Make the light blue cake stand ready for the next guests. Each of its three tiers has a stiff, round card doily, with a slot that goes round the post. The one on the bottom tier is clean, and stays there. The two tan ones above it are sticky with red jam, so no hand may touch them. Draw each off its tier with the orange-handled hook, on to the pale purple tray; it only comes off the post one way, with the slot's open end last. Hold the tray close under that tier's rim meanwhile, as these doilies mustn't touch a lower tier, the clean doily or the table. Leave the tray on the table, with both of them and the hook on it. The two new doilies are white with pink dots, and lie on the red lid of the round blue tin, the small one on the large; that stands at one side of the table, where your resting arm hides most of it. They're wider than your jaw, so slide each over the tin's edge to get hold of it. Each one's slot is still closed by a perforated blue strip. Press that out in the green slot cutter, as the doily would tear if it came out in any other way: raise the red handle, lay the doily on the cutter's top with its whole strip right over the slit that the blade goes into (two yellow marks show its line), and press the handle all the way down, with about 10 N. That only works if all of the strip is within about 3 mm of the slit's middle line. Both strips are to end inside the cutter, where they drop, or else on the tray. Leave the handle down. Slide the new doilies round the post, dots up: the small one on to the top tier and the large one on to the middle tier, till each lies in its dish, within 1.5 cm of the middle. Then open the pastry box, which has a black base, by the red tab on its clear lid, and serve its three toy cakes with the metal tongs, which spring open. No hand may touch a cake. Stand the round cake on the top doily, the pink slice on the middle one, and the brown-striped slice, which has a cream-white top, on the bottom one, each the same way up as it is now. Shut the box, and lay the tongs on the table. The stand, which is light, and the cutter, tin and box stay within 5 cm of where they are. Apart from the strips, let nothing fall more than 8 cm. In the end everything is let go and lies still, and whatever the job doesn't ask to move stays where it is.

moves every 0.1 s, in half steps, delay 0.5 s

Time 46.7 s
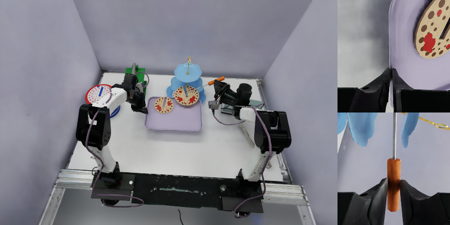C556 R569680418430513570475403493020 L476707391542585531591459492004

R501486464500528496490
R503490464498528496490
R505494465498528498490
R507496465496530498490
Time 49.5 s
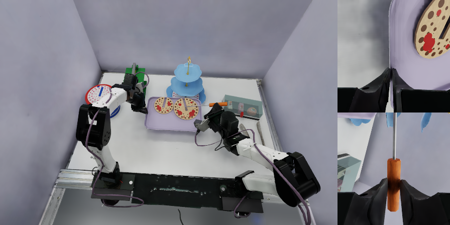C556 R564684382475528593468407520020 L476707391541586531591459492004

R505480486488504495490
R503456492492504497490
R500442498498504500490
R498434502504504504490
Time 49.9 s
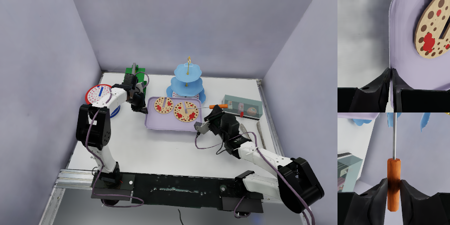C556 R564683380475528592468407520020 L476707391541585531591459492004

R498454502504504504490
R500472500
R500482500
R500480500
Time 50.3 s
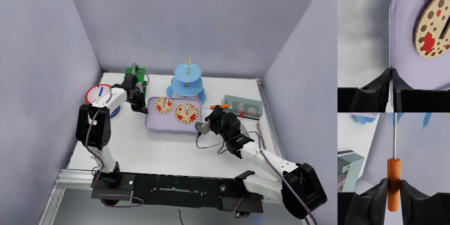C556 R565681378475532591467409523020 L476707391542585531591459492004

R500478500
R500478500
R500478500504504504490
R500482500
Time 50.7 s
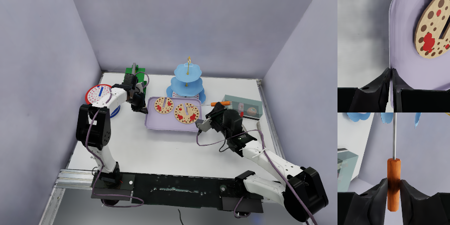C556 R565676378475531592467408523020 L476707391542585531591459492004

R502490500
hold
hold
hold
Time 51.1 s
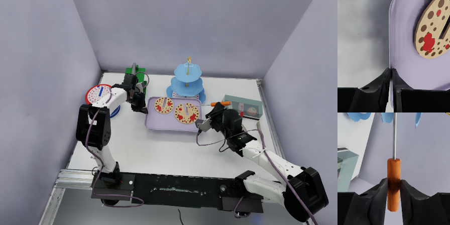C556 R565675378476531592467408523020 L476707391542585531591459492004

hold
R503518490488504501490 L502502498502500502497
R506534477476508502490 L506506496504498502497
R499540456464512507490 L513514481504496500497
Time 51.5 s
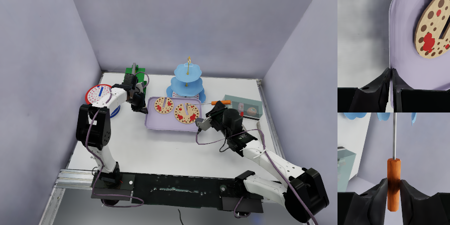C556 R565674378477530593469408522020 L476707391542585531591459492004

R491540438455516512490 L515524465504494500497
R480534425451516516490 L520534442502494502497
R478530417447518518490 L521538436502494502497
R476536418447516520490 L519538440504494504497
R476540420445516520490 L518538444504492504497
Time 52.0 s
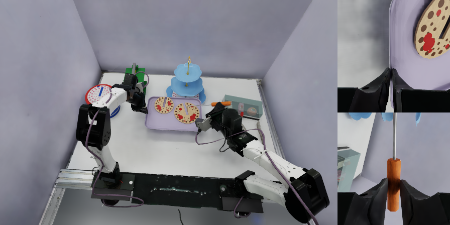C556 R565675377478534591470409527020 L476707391542585532591458492004

R476550426445514520490 L516540447504492504497
R473554432443512518490 L516540449504492504497
R471566440443510518490 L512542453504492504497
R467570442443508520490 L513544459506492504497
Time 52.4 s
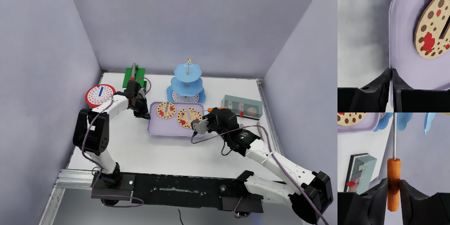C556 R558674368476548584480413545019 L480711382543584532590457493004

R470576446444506522490 L509546465506494504497
R468578448444506522490 L508548469506494504497
R468576450444504524490 L502546474504496506497
R468576452444506524490 L498544478502496506497
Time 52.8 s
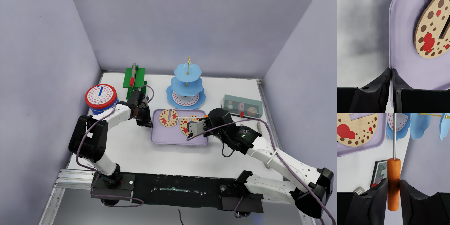C556 R552676358473564572494424565020 L484717372543585531590456493004

R470574452444506524490 L493540487502498506497
R472572452444506524490 L489538493502496506497
R472574450444504524490 L488534495503496508497
R472576448444504524490 L488532495501496508497
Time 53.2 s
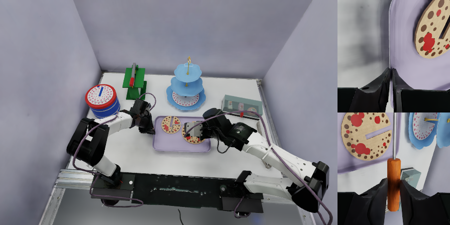C556 R548683353469575559503439579020 L487722366543585531590456494004

R474580448444504522490 L487530493499496508497
R476586448444504522490 L487528493499498508497
R478590456449502520490 L487530491497498508497
R481588463457502517490 L487530489497498508497
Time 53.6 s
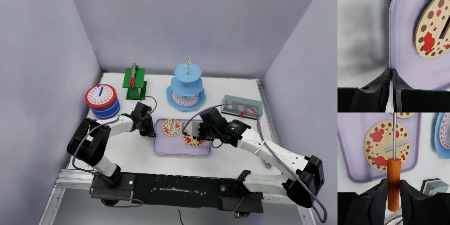C556 R544691349461582542512459590020 L487725364544584531590456493004

R486586473471500512490 L487526489497498508497
R490582481481500510490 L491516493498498506497
R495564484487498507490 L496506500
R499558488488498505490 L496504498
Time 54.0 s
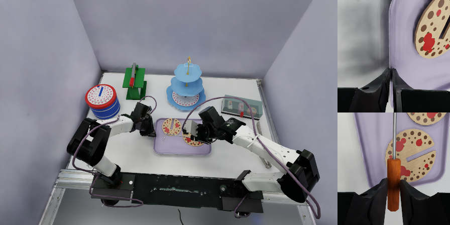C556 R541701345453585523520484597020 L487726364544584532589456493004

R501552488490498503490 L496504498
R507556481490498501490 L496504498
R508552477488498501490 L496504498
R510546477488498499490 L496504498
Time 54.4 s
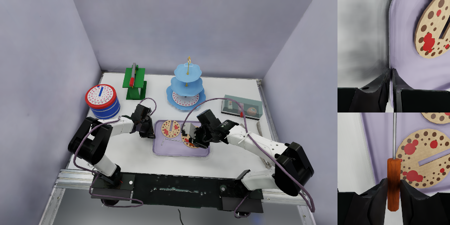C556 R540709343451585517522494597020 L486728363542585532591458494004

R510542477488498499490 L496504498
R512544473486498499490 L496504498
R514542473486498497490 L496504498
R514542473486498497490 L498504498
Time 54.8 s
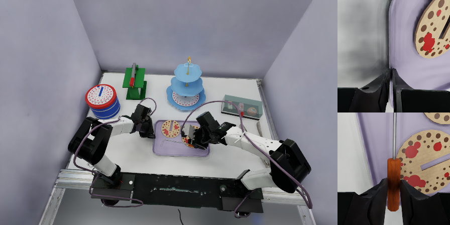C556 R539714344450585517522494597020 L486728363541585532591458494004

R514542473486498497490 L498504498
R514542473486498499490 L498504498
R514540473486498499490 L498504498
R512534473488498499490 L498502498
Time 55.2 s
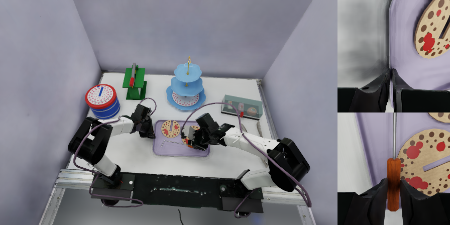C556 R539716344450585516523494597020 L486728363541585532591458494004

R510530475488496499490 L498502496
R510528475488496499490 L498504496
R512528475488498499490 L498502496
R512528475488498499490 L498502498
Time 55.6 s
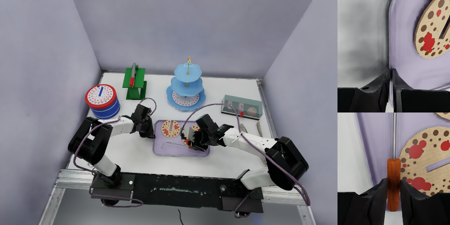C556 R540718343451586516523495597020 L486728363541585532591458494004

R510524477488498499490 L498502496
R507516485492498501490 L498502496
R501506492 L498502496
R500502496 L498502496
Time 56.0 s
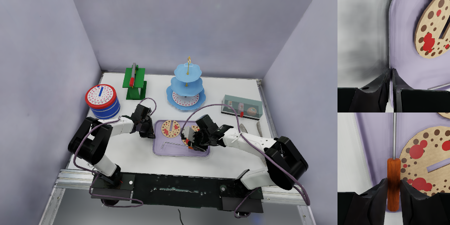C556 R540719343451586515523496597020 L486728363542585532591458494004

R500498498 L498502498
R498496502 L498502498
R500496502 L498502496
L498502496
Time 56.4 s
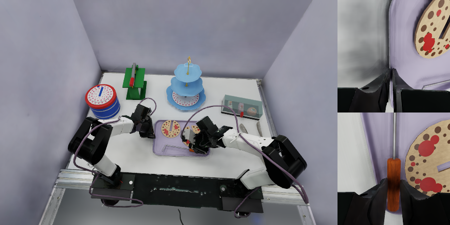C556 R541722341451587511523500597020 L486728363542585532591458494004

L498502498
L498502498
L498502496
hold
L498502498
R500498502502500500514 L498502496500500502521
R500498502500500500512 L498502498500500502521
R500500500500500498512 L498502498500500500518
L494504496
L492504497
L492504497
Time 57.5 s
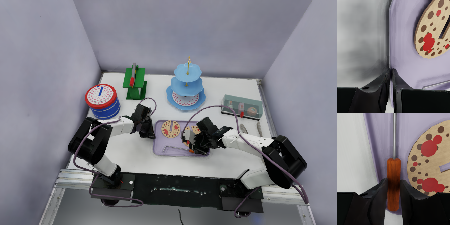C556 R541723340451586510522501598020 L486728363541585532591458494005

L492504497
L492504497
L492504497
R504490502 L490496497
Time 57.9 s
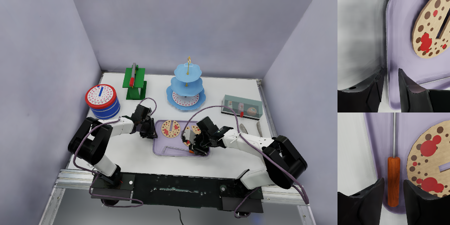C556 R541722340451586510522501598031 L487728363543584532590457494023

R504480502 L488488497
R508452503 L478468496
R508426505 L469448494
R514412505503498508500 L449424492495506510500
R522412496501496512500 L441402493493512513500
R528420502502498522500 L437376521499512512500
R527420510506498532500 L435364539505512512500
R528414526511502541500 L434358549509510509500
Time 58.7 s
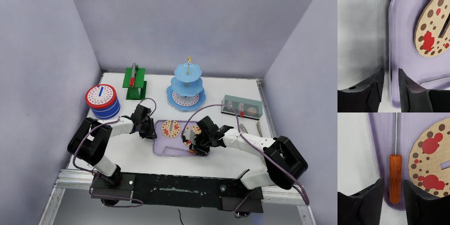C556 R542718340451587510522501598031 L484728362539587531592460496023

R527408534518504547500 L436356551511510509500
R525404540520504551500 L434360555513510509500
R525402540522504552500 L434366557513510511500
R525400544522502552500 L427384566513510511500
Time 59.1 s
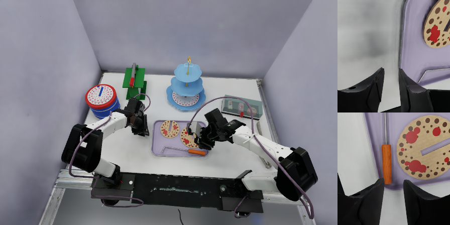C556 R546707343446583515525499597031 L475717364533590529594467496024

R526396548524502552500 L421398572513510511500
R520404547526500548500 L425420568515508509500
R513414543525500542500 L433438561515508507500
R511422543525498538500 L440448557515510507500
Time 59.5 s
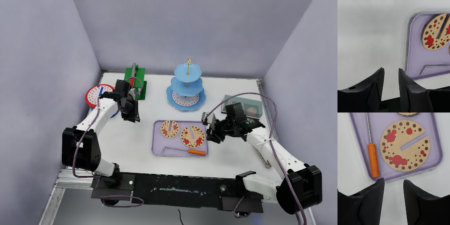C556 R555695350434569528535496593031 L463697374528589535596473493024

R500436532520496531500 L461454543512510503500
R507436540518498531500 L458456551514508503500
R513436543518502531500 L454460552514506503500
R522430552521504533500 L443458563516504503500
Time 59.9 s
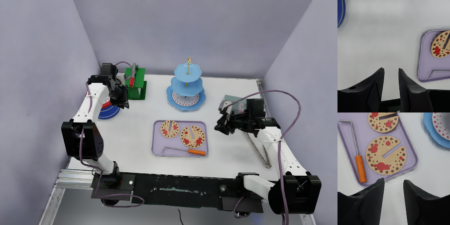C556 R564683358425551541546495589031 L450686386521589540598481492024

R517438543518502527500 L452460554516504501500
R518436545520502529500 L454460554516504503500
R520434547520502529500 L452458556516506503500
R526430552522504530500 L443456567518506505500
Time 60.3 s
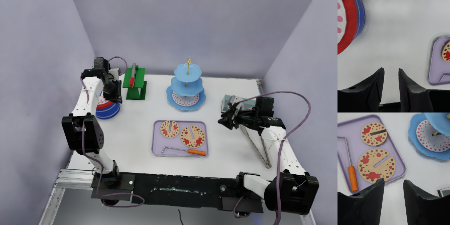C556 R568675364420536548549493587031 L440683393517589541598486489024

R521448540516502525500 L452460556516504503500
R519456535516500527500 L452462554516504503500
R519458533514500529500 L452460556518504505500
R523460534516502529500 L445456566520502504500
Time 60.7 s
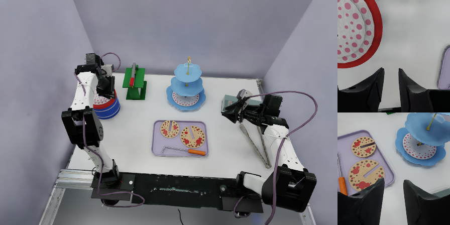C556 R573669370420524555555492583031 L431683400514589543599489490024

R520462529514502525500 L452460558520502504500
R520474527512504523500 L459470545518502505500
R520488525506504522500 L471478534518502503500
R522502526502504522500 L473476536518502503500
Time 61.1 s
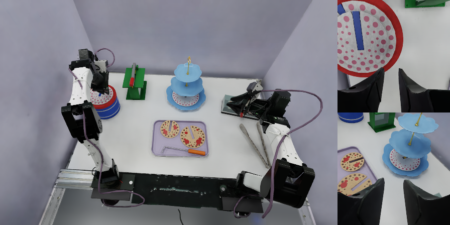C556 R578661377421509561560490579031 L422682407511588546599493490024

R520508525498504520500 L473478540520502502500
R516506519499504516500 L475480538518500503500
R511504511499504512500 L483478535518502503500
R509506509499504510500 L488474531518502503500
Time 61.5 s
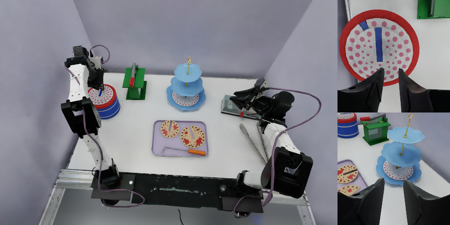C556 R583657383423495563564493577031 L414682413507587548600497491024

R511512511497506510500 L490476529518502501500
R513516515495506512500 L490480525516502501500
R513518517493506513500 L490484523514502499500
R511514513495506510500 L494480521514502499500
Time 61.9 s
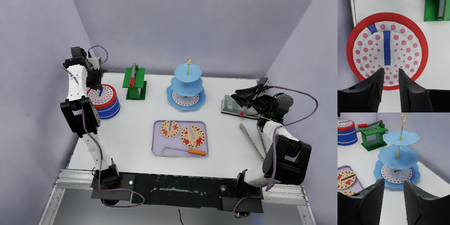C556 R586658386424491564564497577031 L410684415505587550600499491024

R509508509497506508500 L496478520514502499500
R506502506498506506500 L500478520512502497500
R506502506496506506500 L502478520512502497500
R506506506496506506500 L502478520512502497500
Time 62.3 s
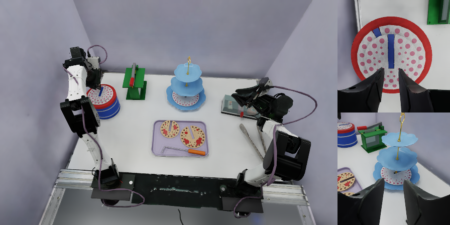C556 R587659388424489564564499576031 L409684416504586551600501491024

R506506506496506506500 L502476520512502497500
R504506506496506504500 L501476518512502497500
R504508504496504504500 L501476518512502497500
R502508502 L503478514510502497500
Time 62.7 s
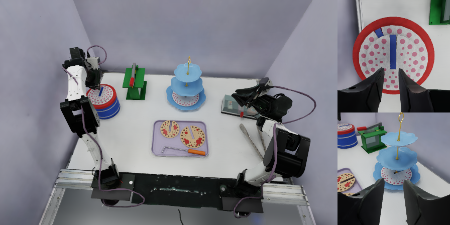C556 R587660388424488564564500576031 L408685416504586551600501491024

R500508500 L503482512508502497500
R500504500 L504490506
L502496502
hold
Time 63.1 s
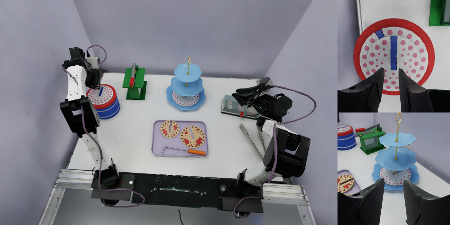C556 R588659389426487566566501575031 L408684417504585553600501491024

hold
hold
L498506506500498502527
L499510516500498502527
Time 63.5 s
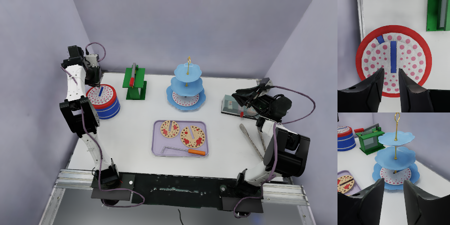C556 R588660389426487567567504574031 L408682419505583556600500490024

L503524534500500502519
L504540550
L505550560
L509554563
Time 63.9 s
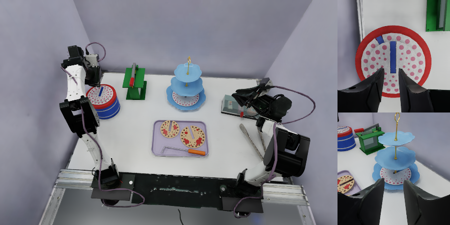C556 R588660389426487567567504574031 L408682419505583556600500490031

L512542551500500502500
L511534535
L505524518
L503518510
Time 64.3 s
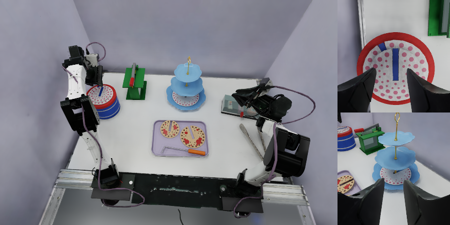C556 R588660389426487567567504574031 L407687425506583556600500490050

L506524500
L507532491
L507526485494500500500
L507512483
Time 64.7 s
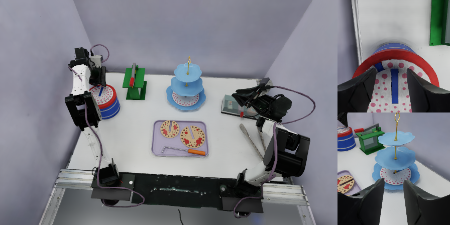C556 R588660389426487567567504574031 L408692431507582557599499489050

L506504473
L505504465
L504506452
L506506443494500500500
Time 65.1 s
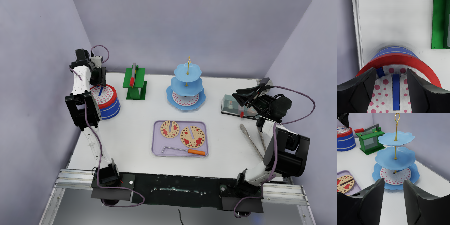C556 R588660389426487567567504574031 L408695432506582557599500489050

L505508439492502501500
L501508438492502503500
L499508440492502503500
L501508442492500501500
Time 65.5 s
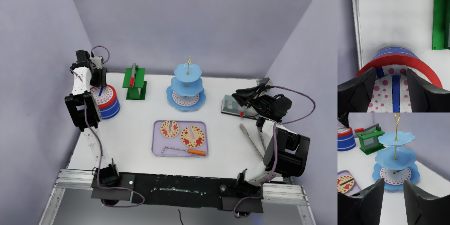C556 R588660389426488567567504574031 L408695431506581558599500489050

L502508446492500501500
L503508458492500501500
L503508460492502501500
L503508460492502501500
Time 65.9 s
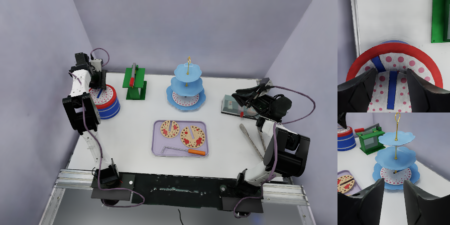C556 R588660389426488566567504575031 L408695425506581558599500489050

L502508454492500501500
L502510450492500501500
L505510456492500501500
L505510463492500501500
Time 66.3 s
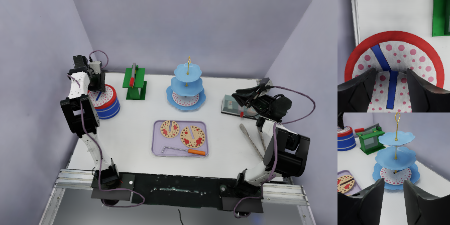C556 R588660389426488566567504575031 L408695422506581558599500490050

L506508469492502501500
L506508471492502501500
L506508471492502501500
L506508471492502501500
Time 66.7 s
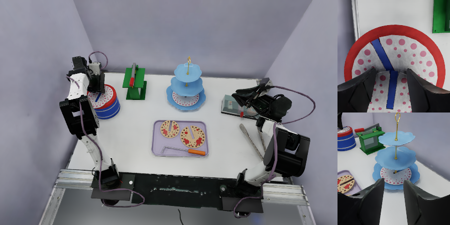C556 R588660389426488566567504575031 L408695419506581558599500490050

L504508474492500501500
L504508478492500501500
L503508486494500500500
L501508488
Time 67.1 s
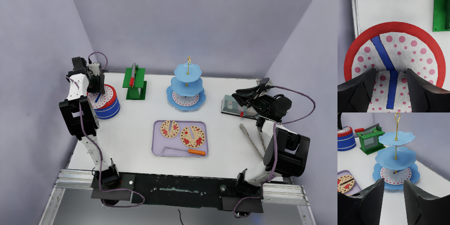C556 R588660389426488566567504575031 L407695419506581558599500490050

L499508492
L500508494
L500508494
L500506496
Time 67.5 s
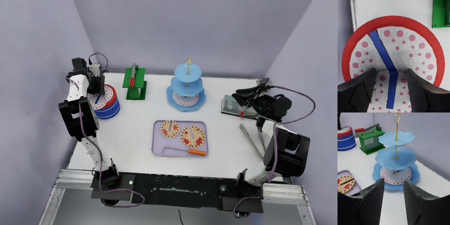C556 R588660389426488566567504575031 L408695416506582557599500489050

L500506496
L500506496
L500506496
L500506496
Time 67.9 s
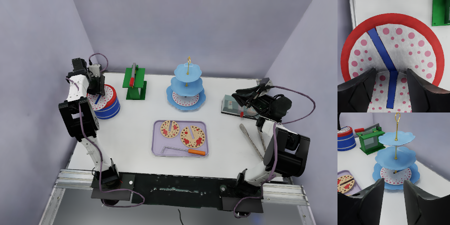C556 R588660389426488566567503575031 L408695416506582557599500489050

L502506496
L500506496
L500506496
L500506498
L500504498
L500504498
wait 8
L501502510
L502500522
L502484530
L501468538
L501448538
L503428540508500501500
L503406538517510513500
L501390536524520522500
L503386538531528534500
L503378540539532539500
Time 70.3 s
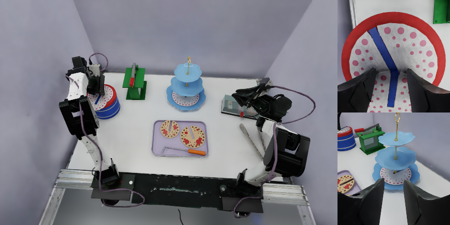C556 R588660389426488566567503575031 L407695416506585552599500490050

L517378543548532544500
L529372544556532548500
L553388542558534548500
L568404547558534548500
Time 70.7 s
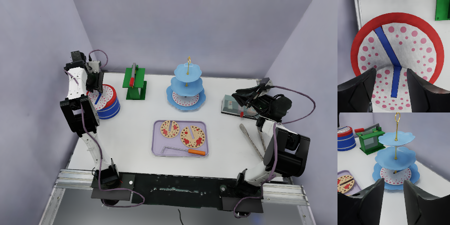C556 R588660389426488566567503575031 L407690416503588548599504487050

L578420548558534546500
L580426548558534546500
L578424550560534544500
L578418552562534543500
